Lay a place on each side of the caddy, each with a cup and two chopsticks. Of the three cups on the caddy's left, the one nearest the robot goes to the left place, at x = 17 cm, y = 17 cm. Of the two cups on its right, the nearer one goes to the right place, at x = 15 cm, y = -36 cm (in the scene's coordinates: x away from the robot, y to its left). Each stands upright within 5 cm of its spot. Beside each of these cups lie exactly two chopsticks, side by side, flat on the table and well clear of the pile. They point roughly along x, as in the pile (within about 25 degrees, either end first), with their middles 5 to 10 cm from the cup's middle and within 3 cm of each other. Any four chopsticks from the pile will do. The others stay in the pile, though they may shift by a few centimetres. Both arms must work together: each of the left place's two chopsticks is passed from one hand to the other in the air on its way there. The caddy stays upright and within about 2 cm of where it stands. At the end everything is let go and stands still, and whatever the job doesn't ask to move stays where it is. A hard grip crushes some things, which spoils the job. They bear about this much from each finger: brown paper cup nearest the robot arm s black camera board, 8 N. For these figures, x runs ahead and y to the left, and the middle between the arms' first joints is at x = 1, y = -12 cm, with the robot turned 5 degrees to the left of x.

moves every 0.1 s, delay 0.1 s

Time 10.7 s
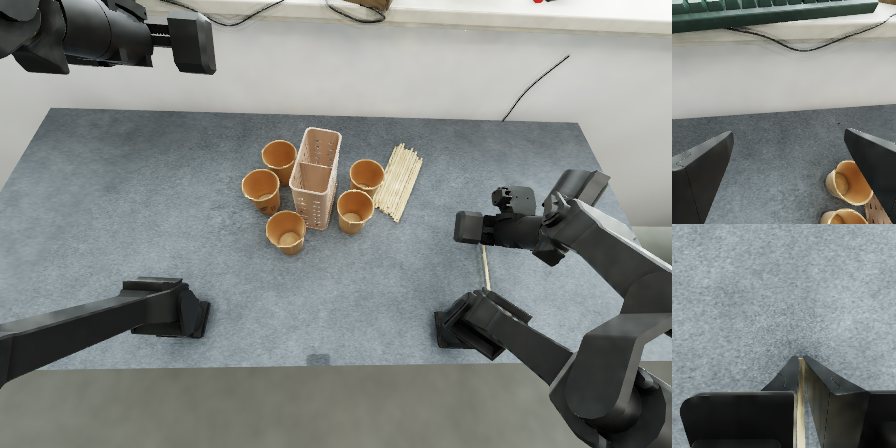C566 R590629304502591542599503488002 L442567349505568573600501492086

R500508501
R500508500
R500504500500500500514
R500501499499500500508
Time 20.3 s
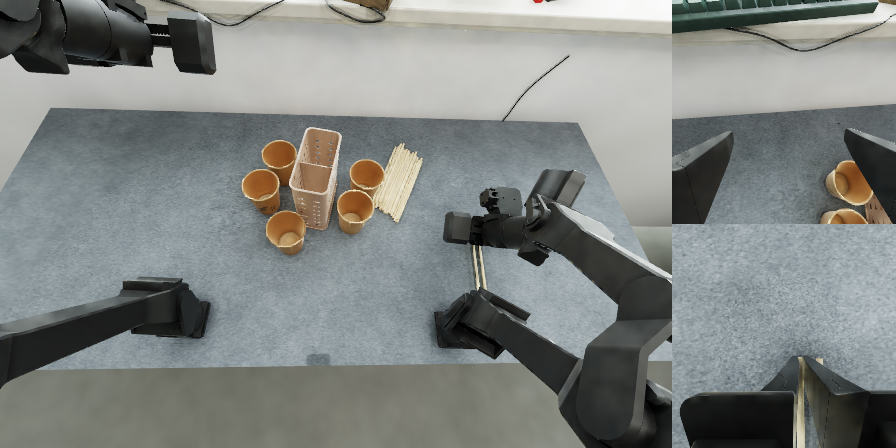C566 R586632304503591541599503488002 L442567349505568573600501492086

R499501499500500500507
R500501500500500500494
R500501500500500500506
hold
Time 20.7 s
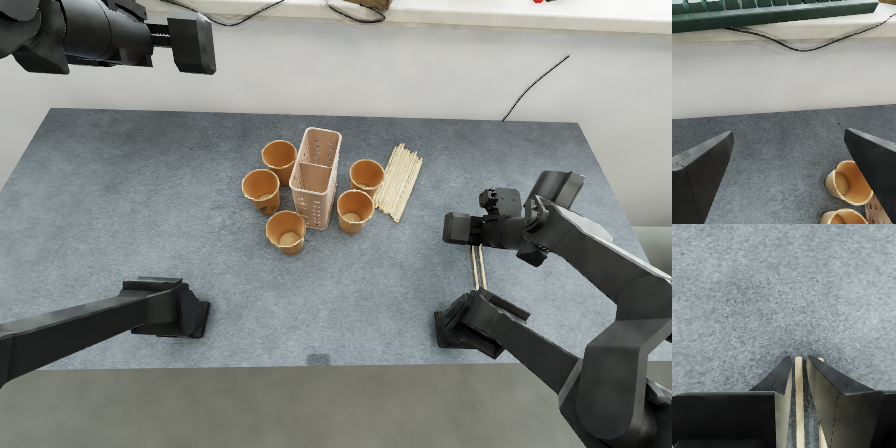C566 R586632304503591542599502488010 L442567349505568573600501492086

hold
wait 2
R500492499
R500485500
R500481501500500500512
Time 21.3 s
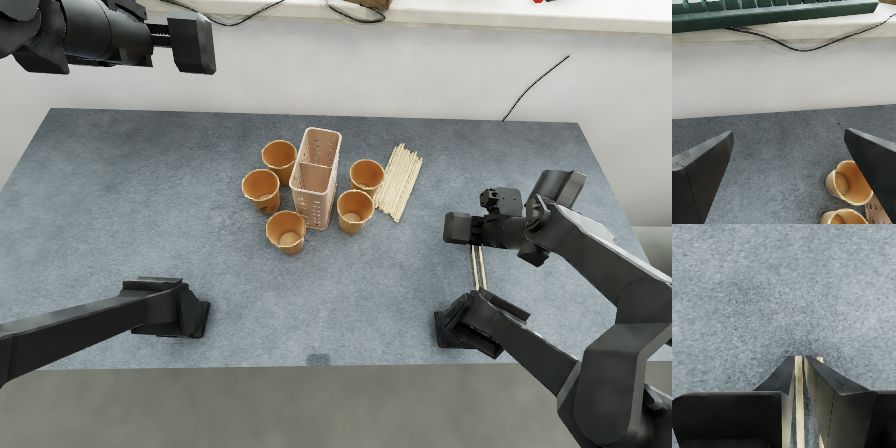C566 R586631304503591542599503488008 L442567349505568573600501492086

R500480501500500500512
R500488500500500500505
R500496500
hold
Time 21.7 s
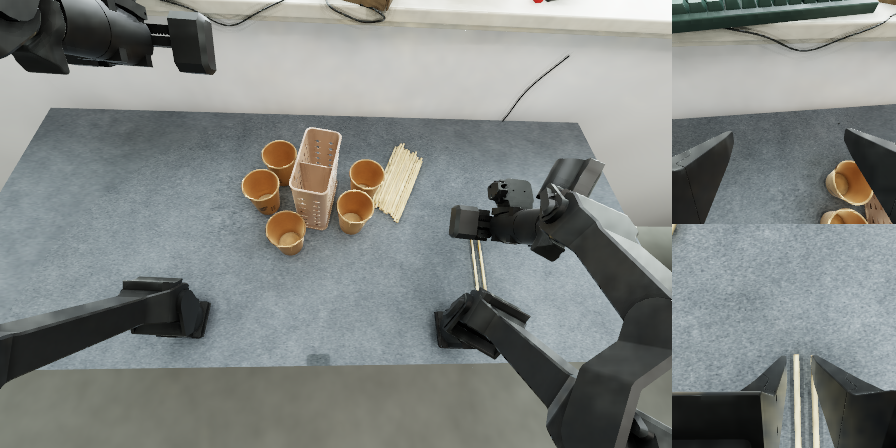C566 R586625304503591541599503488018 L442567349505568573600501492086

hold
R500499503
R500497510499502501500
R499493520498504501500
R497490531497506501500
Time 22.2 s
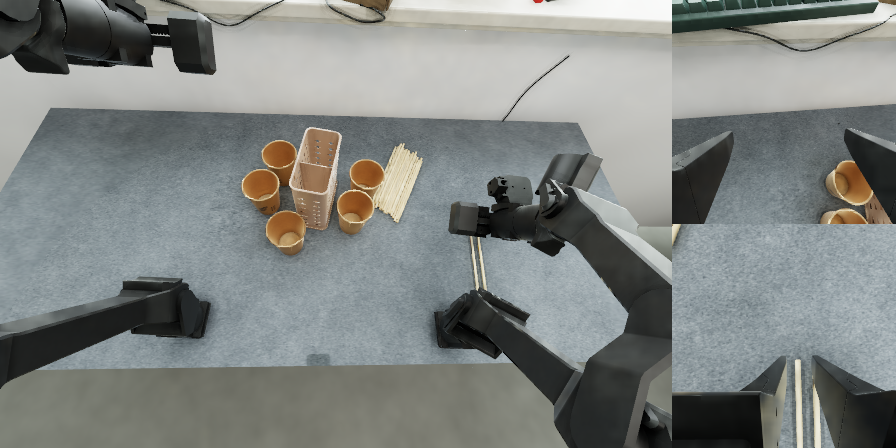C566 R585624307502591540599503487018 L442567349505568573600501492086

R493489540497507500500
R488491548497508500500
R480493554498508500500
R472497557499509499500
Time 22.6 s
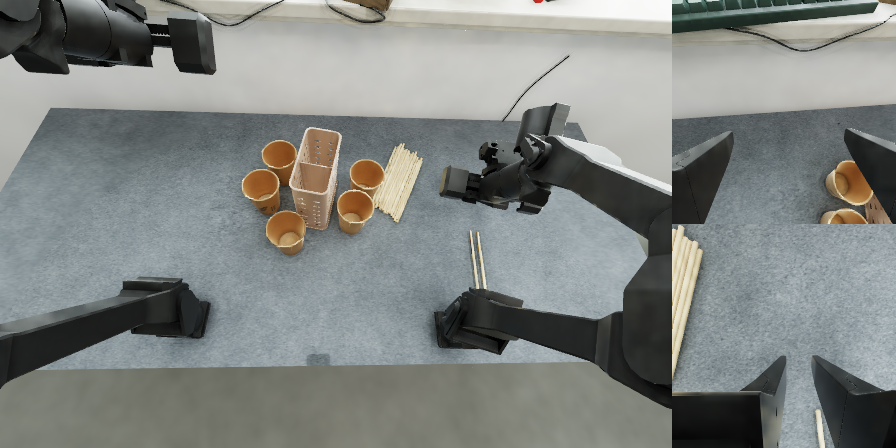C566 R583621321506593536598503478018 L442567349505568573600501492086

R465501557501509499500
R458504555502509499500
R454507550502508499500
R454509542503507498500
